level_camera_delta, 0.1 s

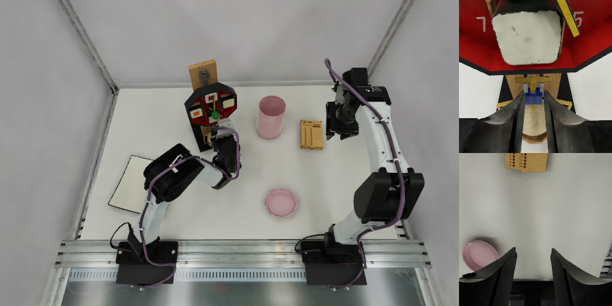R 319 755 489, 2 94 35, 100 -1 -3, 37. L -77 852 581, -33 1 94, 94 2 33, 20. Camera 970, -3 87 49, 100 3 0

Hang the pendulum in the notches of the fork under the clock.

R500500500500500500501 L502501498500500500488
